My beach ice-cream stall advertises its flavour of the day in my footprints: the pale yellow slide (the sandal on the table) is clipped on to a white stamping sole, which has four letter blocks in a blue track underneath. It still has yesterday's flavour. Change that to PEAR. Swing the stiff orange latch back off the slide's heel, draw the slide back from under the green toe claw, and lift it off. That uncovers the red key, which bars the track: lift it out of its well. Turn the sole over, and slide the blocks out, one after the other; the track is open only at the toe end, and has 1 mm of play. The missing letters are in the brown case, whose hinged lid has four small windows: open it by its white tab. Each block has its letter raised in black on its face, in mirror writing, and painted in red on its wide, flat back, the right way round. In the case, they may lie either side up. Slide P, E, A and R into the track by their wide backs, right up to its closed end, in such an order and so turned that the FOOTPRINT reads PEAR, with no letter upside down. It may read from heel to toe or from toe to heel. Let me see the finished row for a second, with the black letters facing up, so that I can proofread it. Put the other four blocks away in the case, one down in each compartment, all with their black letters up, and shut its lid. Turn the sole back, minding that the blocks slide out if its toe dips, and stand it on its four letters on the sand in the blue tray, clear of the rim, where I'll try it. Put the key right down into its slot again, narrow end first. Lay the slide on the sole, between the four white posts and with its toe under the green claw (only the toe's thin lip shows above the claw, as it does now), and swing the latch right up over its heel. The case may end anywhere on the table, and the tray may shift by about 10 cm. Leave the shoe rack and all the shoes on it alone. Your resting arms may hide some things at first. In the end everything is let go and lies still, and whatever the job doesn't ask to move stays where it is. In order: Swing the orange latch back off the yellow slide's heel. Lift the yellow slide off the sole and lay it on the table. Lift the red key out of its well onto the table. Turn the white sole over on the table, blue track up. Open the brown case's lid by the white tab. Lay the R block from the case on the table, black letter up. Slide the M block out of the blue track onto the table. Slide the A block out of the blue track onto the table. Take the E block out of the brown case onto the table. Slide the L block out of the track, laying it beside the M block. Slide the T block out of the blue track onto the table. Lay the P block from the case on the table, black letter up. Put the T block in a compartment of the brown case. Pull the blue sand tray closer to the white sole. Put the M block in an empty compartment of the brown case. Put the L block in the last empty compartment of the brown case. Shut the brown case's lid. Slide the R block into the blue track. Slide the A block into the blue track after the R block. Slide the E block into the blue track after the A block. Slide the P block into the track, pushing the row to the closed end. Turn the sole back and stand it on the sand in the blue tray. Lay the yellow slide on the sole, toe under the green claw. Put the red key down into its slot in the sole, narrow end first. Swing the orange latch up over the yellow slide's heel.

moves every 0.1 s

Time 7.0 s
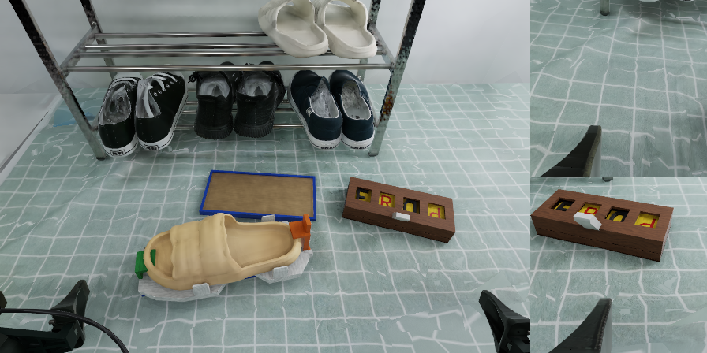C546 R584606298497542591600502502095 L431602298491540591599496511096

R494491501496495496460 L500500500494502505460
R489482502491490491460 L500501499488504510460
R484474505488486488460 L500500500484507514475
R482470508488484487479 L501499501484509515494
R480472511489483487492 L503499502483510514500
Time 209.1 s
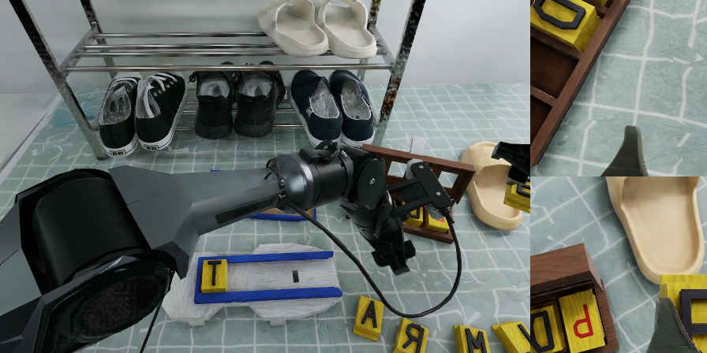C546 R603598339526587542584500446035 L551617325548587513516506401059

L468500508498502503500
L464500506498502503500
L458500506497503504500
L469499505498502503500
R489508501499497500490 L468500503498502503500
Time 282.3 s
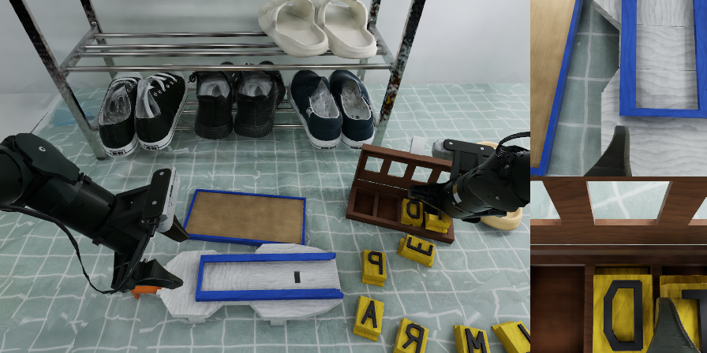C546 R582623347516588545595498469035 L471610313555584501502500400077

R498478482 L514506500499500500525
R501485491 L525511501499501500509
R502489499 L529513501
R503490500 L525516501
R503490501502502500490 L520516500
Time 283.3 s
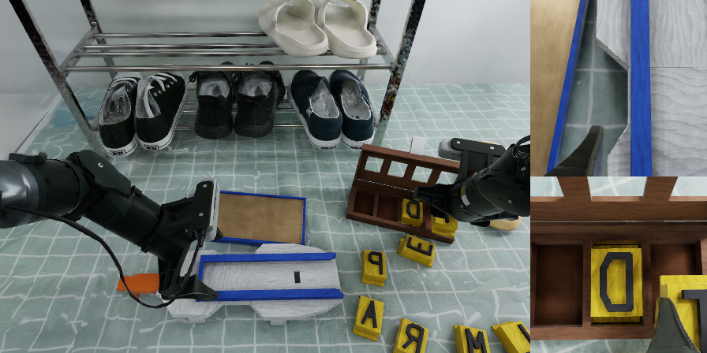C546 R581619343518587545595498468035 L482617315554584501501501400094

R500498502 L501512495
R500498502 L501512495
L501514494
L501514494
L500511494
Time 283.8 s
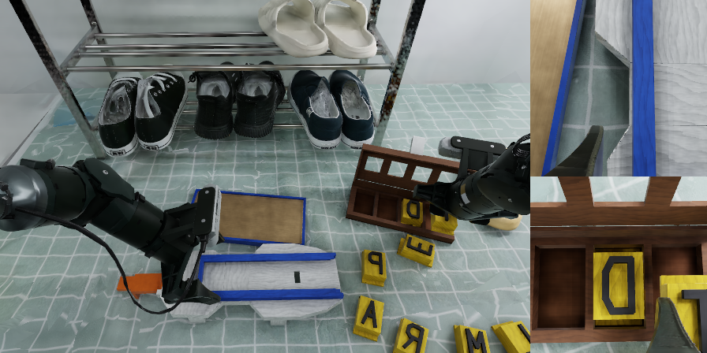C546 R581619343517587546595498468035 L483621315555584502501501400094

L500507494
L500506494
L500506494
L500505495
L500505495
L500504495
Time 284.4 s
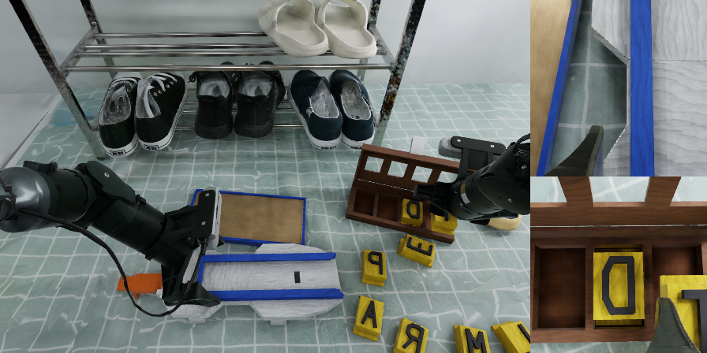C546 R581619343517587546595498468035 L482622314554584501501500400094

L501503496
L501502498
hold
hold
hold
hold
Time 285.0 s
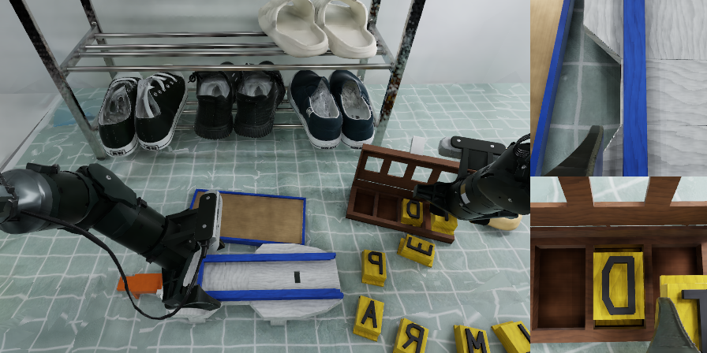C546 R581619343517587546595498468035 L483623314554584499501499400094

R502504506497500505490 L500500500500500500460
R504508513494500510490 L500500500500500500460
R504513516492499512490 L500500500500500500472
R503517515491497513490 L500499501501500500478
R501514509494497508490 L500499501501500500478
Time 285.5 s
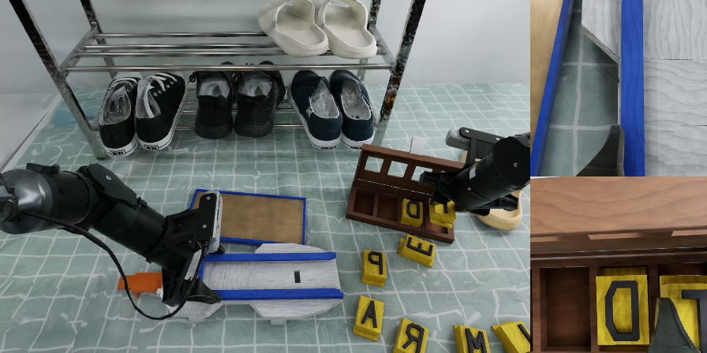C546 R583621348505592540594509467035 L483623314554584499500499400074

R500510503496498504490 L500500501500500500478
R500511500 L500501501
R501514500 L500502501
R502513502499499499490 L500502500
R503510505
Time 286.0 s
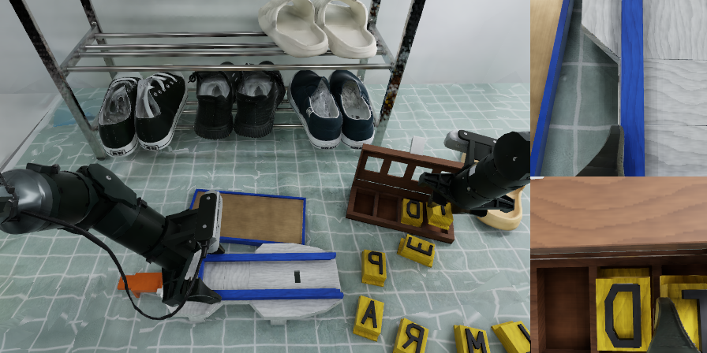C546 R583623349503593537594511467035 L483623314554584499500499400074

R503509505503499495490 L500502500
R503508506506499492490 L499502501
R500509503507500490490
R496512499505499490490
R495512497505499491490
